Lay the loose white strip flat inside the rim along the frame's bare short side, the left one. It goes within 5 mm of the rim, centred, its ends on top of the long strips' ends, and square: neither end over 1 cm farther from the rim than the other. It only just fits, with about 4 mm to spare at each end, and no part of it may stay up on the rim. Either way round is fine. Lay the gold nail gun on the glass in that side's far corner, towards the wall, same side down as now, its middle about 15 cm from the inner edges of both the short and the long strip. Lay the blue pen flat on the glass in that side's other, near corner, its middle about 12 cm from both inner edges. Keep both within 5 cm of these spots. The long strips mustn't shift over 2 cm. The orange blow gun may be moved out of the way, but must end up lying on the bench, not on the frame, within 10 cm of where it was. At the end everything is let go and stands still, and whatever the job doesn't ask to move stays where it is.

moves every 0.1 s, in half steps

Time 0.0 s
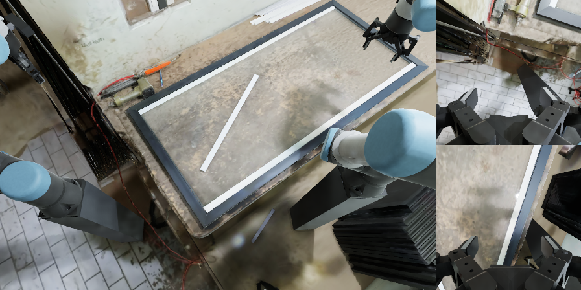C564 R631662411502600502579500438085 L347663392501600498578498437085

R487506499500500500460
R473512498500498500460
R435532494500496500460
R400550488
R360570485498492501460
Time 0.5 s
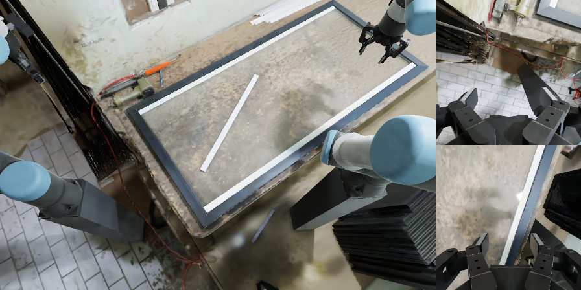C564 R625664410502600503579500439051 L347663392501600498578498437085

R328586481498492501472
R308596478498490501484
R296602476498490501484
R291604474496490501495
R289606473496488501500
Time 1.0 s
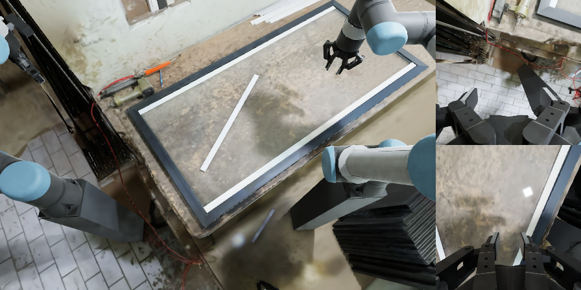C564 R597677408501600503582501443029 L347663392501600498578498437085

R286606472496488501500
R285608470498488501500
R285608470498490501500
R285608470497490499500
R285608470497490499500
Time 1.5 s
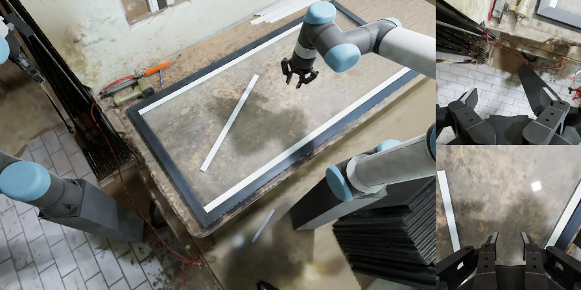C564 R568691406500600502585501448029 L347663392501600498578498437085

R284606473498490501500
R287608474498488501500
R287608474498488501500
R305610475498490501500
R321610477498492501500
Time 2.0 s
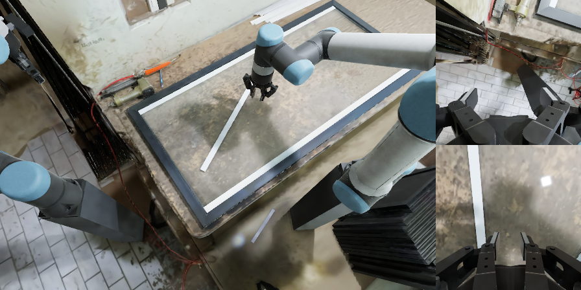C564 R533708402500600501588500453029 L347663392501600498578498437085

R345610478498494501500
R365610481
R394596484
R419582487
R449556490
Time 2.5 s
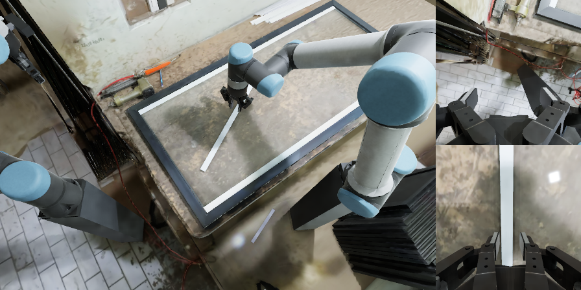C564 R514723400500600500589500455029 L347663392501600498578498437085

R469536493
R484522493
R491512495
R496508495
R499504496
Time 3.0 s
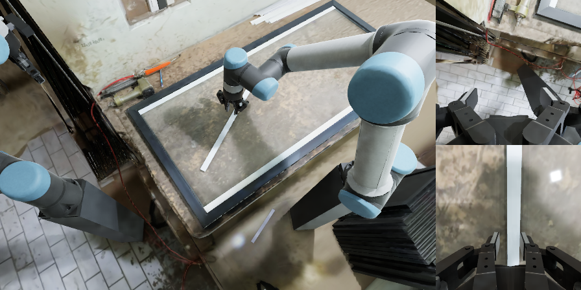C564 R511726400500600500589500455029 L347663392501600498578498437085

hold
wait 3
R504510499
R506520498
R509534496
R511546496500498500500
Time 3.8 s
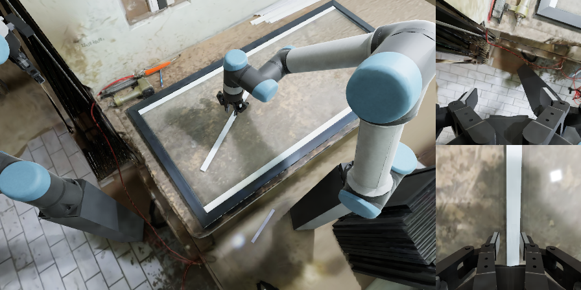C564 R511728399500600500589500455029 L347663392501600498578498437085

R511546496
R510544498
R508534499
R506526500
R505518502
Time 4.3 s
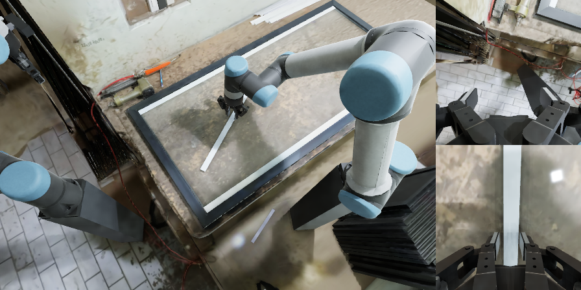C564 R512734398499600500590501456029 L347663392501600498578498437085

R505512502
R505508502
R505506502
R505504502
R503504503
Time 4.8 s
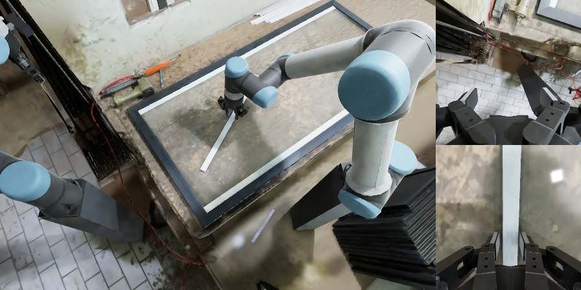C564 R512735398500600500590501456029 L347663392501600498578498437085

hold
hold
hold
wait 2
R499498498500500500471
R499498498500500500471
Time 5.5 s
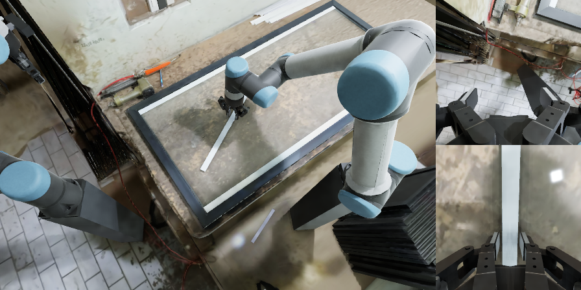C564 R513735399500600500590500456029 L347663392501600498578498437085

R499498498500500500471
hold
R499500498500500500479
R499500498500500500479
R499500498500500500479
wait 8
R497486499500494500490
R497474497500488500490
R481450486500474500490
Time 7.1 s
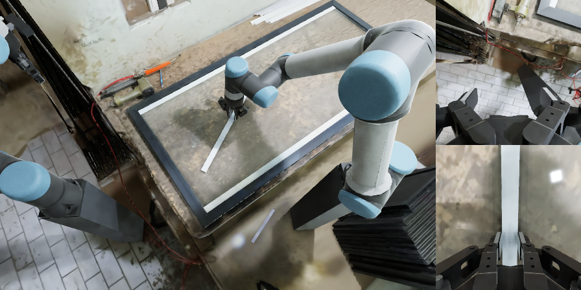C564 R513734398500600500590500457021 L347663392501600498578498437085

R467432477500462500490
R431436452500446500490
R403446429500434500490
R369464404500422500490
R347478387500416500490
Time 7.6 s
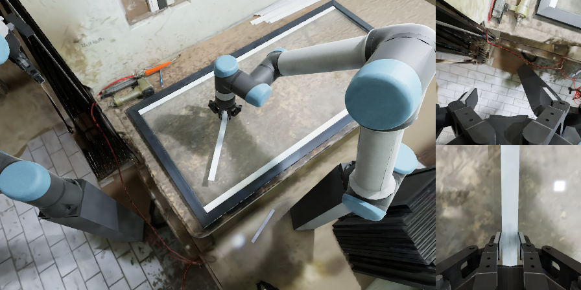C564 R502727390500600500599500485021 L347663392501600498578498437085

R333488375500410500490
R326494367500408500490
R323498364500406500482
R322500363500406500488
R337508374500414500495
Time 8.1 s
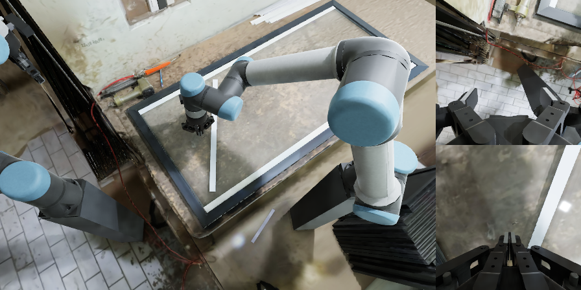C564 R476725370500600500595500532001 L347663392501600498578498437085

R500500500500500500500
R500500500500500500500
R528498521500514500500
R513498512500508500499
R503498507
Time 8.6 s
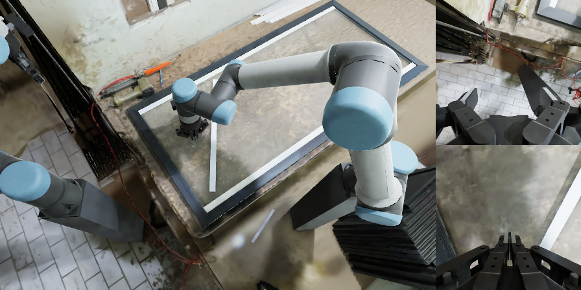C564 R473726367501600499593500537001 L347663392501600498578498437085

R500498506
R500496506
R510498515501508502528
R523498525501514502528
R551500546501530502528
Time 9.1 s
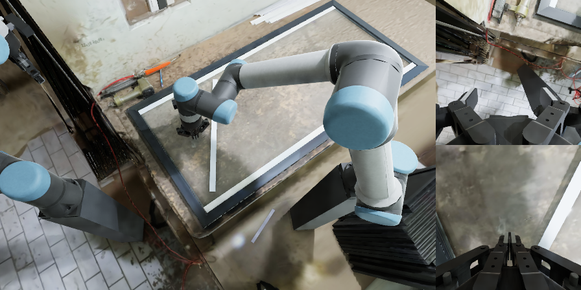C564 R475726369501600499594500534007 L347663392501600498578498437085

R574502565501542502528
R593504581501552502515
R606506591501560502500
R596504582501554502500
R582504570501546502500
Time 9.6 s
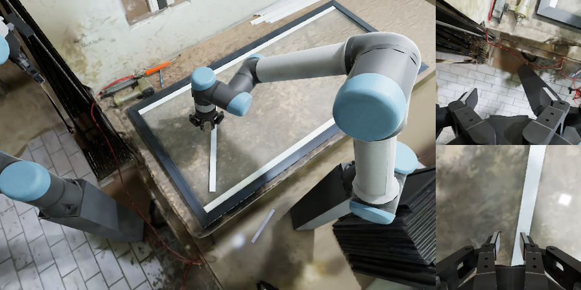C564 R486726379500600500599500512029 L347663392501600498578498437085

R556502549500532500500
R535502529500520500500
R519500516500510500500
R510500509
R504498505
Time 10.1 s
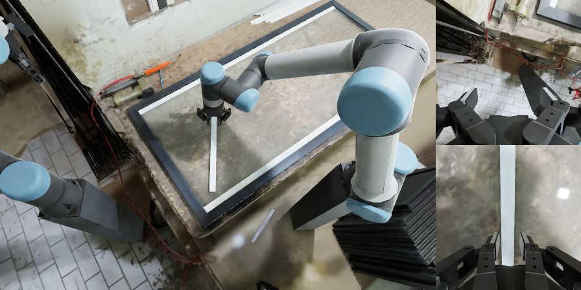C564 R493727384500600500600500499029 L347663392501600498578498437085

R501498504
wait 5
R497510499
R495522498
R493534499
R492548497502498499500
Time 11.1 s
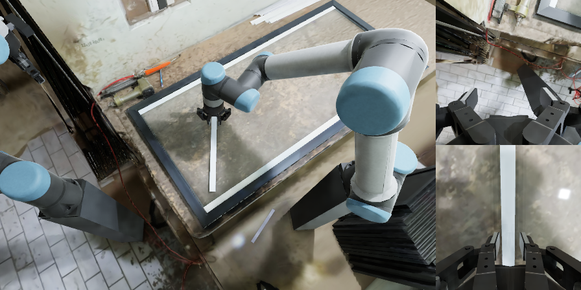C564 R493728385499600500600501498029 L347663392501600498578498437085

R494548496
R495546493
R498538494
R500530494
R500522494
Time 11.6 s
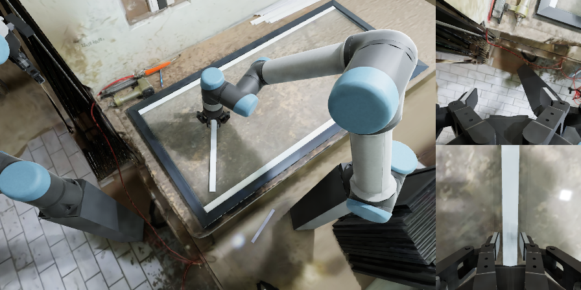C564 R492733385499600501600501499029 L347663392501600498578498437085

R500516494
R500512494
R500510494
R500508496
R500506496
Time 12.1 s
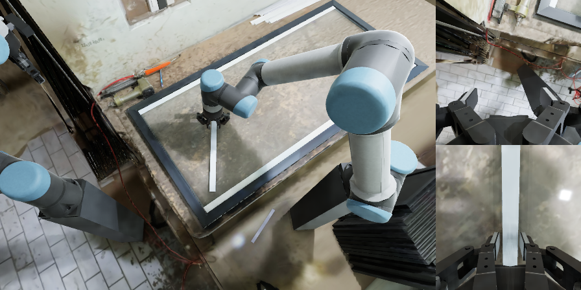C564 R492735385500600501600500499029 L347663392501600498578498437085

R501504497
hold
hold
hold
hold
R499498503500500500471
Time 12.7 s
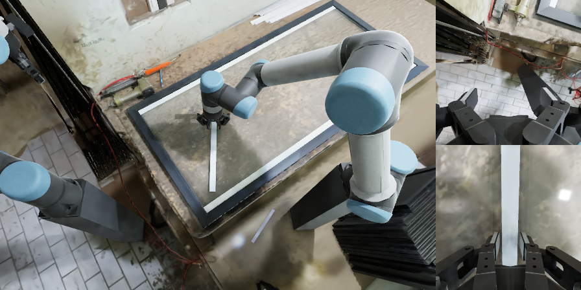C564 R492735384500600501600500499029 L347663392501600498578498437085

R499498503500500500471
R499498503500500500471
hold
R499498503500500500479
R499498503500500500479
R499498503500500500479
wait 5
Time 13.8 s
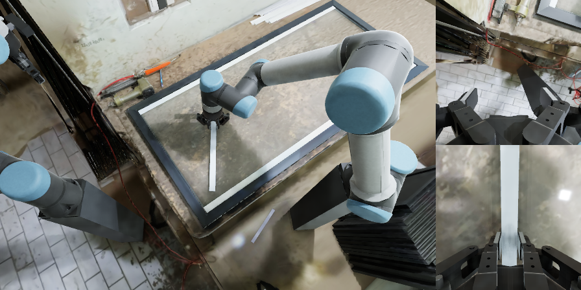C564 R492735385500600501600500499021 L347663392501600498578498437085

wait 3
R499486496500496500490
R495474493500490500490
R480450482500478500490
R465430471500466500490
R429436440500450500490
R397446414500438500490
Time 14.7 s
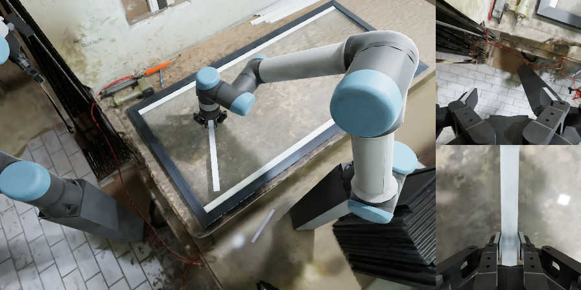C564 R488729382500600500599500512021 L347663392501600498578498437085

R365464389500430500490
R344480369500424500490
R344496369500426500490
R352508374500428500490
R374522391500446500490
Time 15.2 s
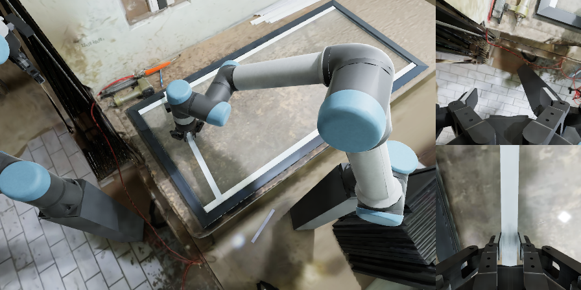C564 R467726365500600500588500547021 L347663392501600498578498437085

R396532408500464500490
R419536427500480500490
R438538443500490500490
R458528461
R474520474
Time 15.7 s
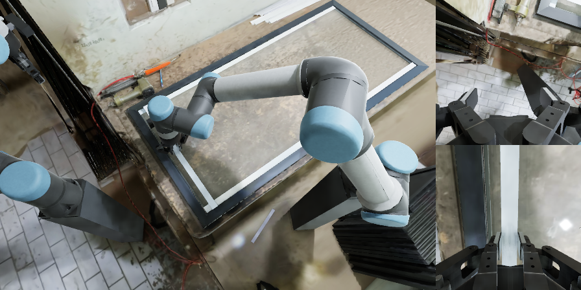C564 R455731355500600501582500557021 L347663392501600498578498437085

R486512482
R493506488
R496504491
R497502493
R499500496
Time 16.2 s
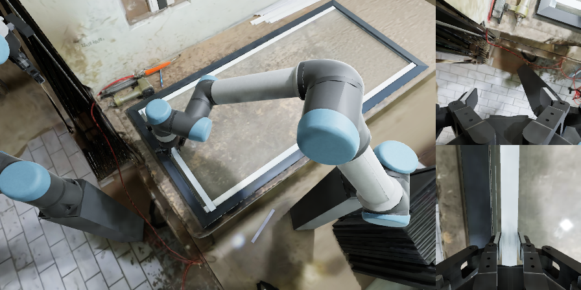C564 R453732353500600500582500558021 L347663392501600498578498437085

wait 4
R496502501
R492502501
R486506502
R482508503
R481508501
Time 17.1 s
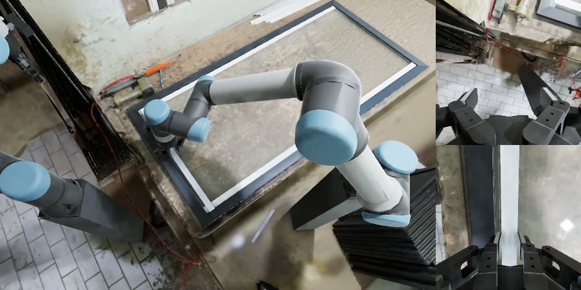C564 R452732353500600501582500558021 L347663392501600498578498437085

R481510501
R485508500
R489506500
R494504500
hold
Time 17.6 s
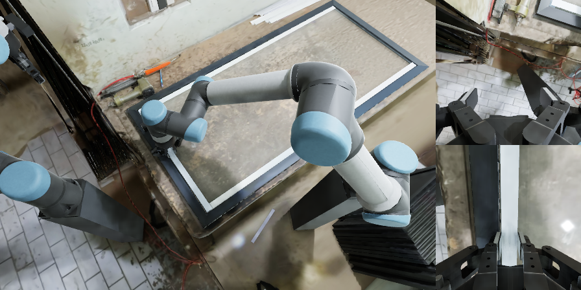C564 R450733354500600501582500558021 L347663392501600498578498437085

hold
hold
hold
hold
R502498499500500500515
R502498499500500500515
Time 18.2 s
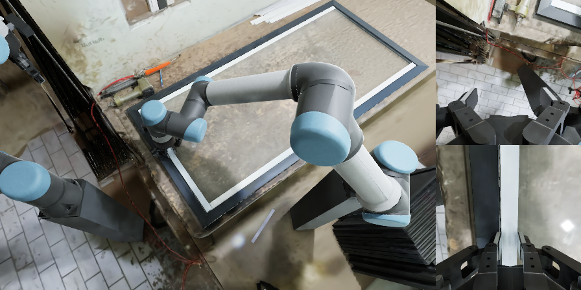C564 R450733354500600500582500558021 L347663392501600498578498437085

R502498499500500500515
R502498499500500500515
R502498499500500500510
hold
hold
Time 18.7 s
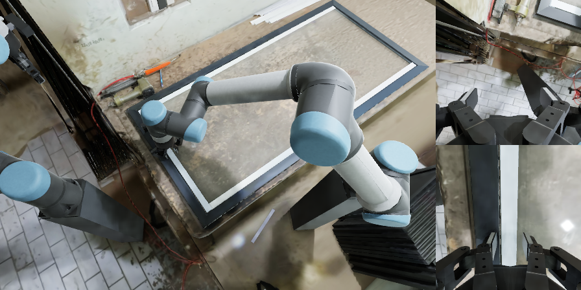C564 R450733354500600500582500558036 L347663392501600498578498437085

hold
hold
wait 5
R498488501 L509506507500496500460
R498476501500504500500 L518512512500494500460
R508440503500510500500 L546528529501484502460
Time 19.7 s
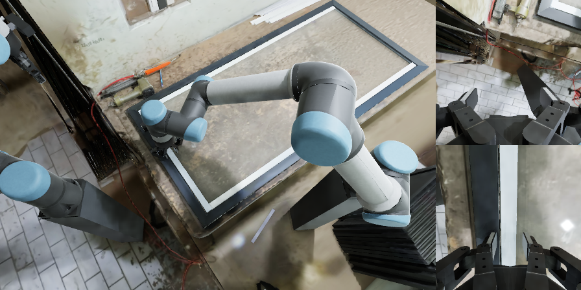C564 R450732354500600500582500557036 L348664393501600498579498438078

R517408506500516500500 L572544544501478504490
R560392515500524500540 L604566566502466506460
R599386527500530500540 L627582580500458506465
R642402538500532500540 L645592593501452508477
R671420545500534500540 L655600597501450508477
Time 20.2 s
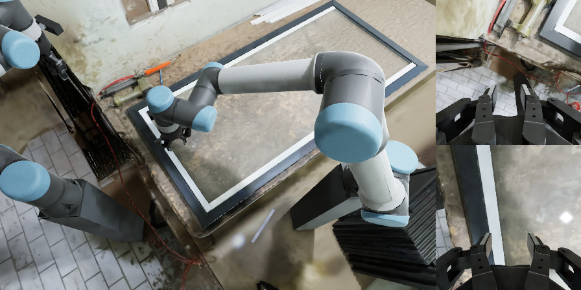C564 R460717356500600500588499547056 L363673403499600499588500453028

R691436550500534500536 L661602599501448508488
R700446551499534503521 L664604602503448507500
R704452552499534503509 L665604604503446507500
R707454553499534503509 L667602603503446507500
R706454551500534500500 L667602603503446507500
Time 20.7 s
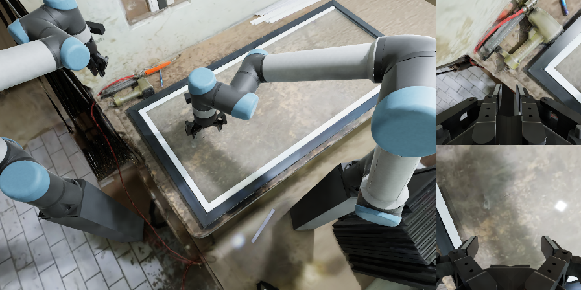C564 R490708363500600500595500531085 L387689418495600499598505479022

R708456550500534500500 L667602605503446507500
R708456550500534500500 L667604605503446507500
R708456550500532500500 L666604606503446507500
R708456550500532500500 L651604601503450507500
R708456550500532500500 L637602598503454507500
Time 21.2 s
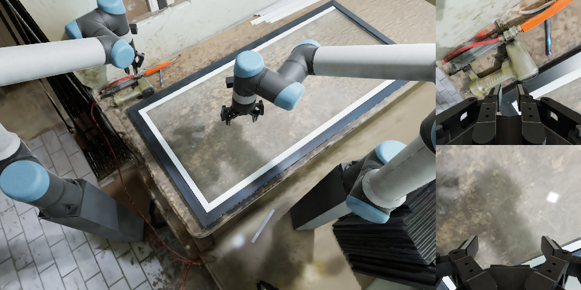C564 R521701370500600500599500515085 L411704434491600498599509507022

R708456550500534500500 L616596589502468506500
R708458550500534500500 L598592583501478504500
R693460545500532500500 L581588577501488502500
R678464540500528500500 L569588576
R640472532500522500500 L554576564
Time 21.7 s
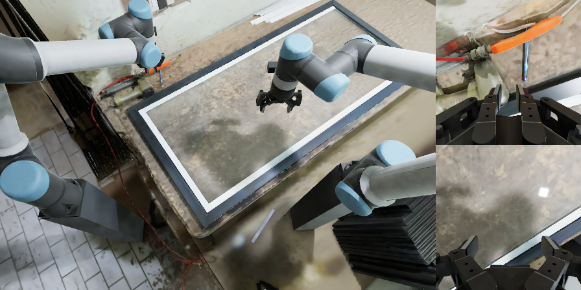C564 R551694378500600500600500498085 L425718446490599497598511519022

R607480524500516500500 L543564554
R569488515500510500500 L528544536
R541494511500506500500 L516528524
R522498506 L508514514
R512500504 L504508509
